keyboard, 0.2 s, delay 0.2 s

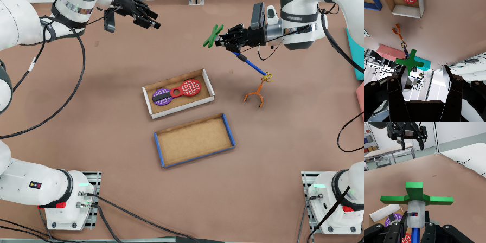R 108 797 606, -92 36 15, 24 21 95, 28. L -127 727 648, 77 64 -1, -21 27 94, 62. Camera 1036, -4 94 33, 100 4 0

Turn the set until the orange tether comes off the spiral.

R> a4 f4 w1 i7 q2 l2 x28
